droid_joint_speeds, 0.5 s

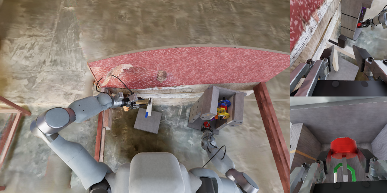R joints -74 35 1 84 -110 1 -28, 419 -512 92, 67 -28 -69, 33 94 -6, 48. L joints 113 55 -49 -103 -98 -17 27, 489 31 469, 21 -79 -57, -97 -26 0, 38. Camera 53 30 1549, 40 -1 -91, -1 -100 0

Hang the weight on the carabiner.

[0.06, 0.04, 0.04, -0.05, 0.09, 0.05, 0.04, 0.95, 0.00, 0.00, 0.00, 0.00, 0.00, 0.00, 0.00, 0.64]
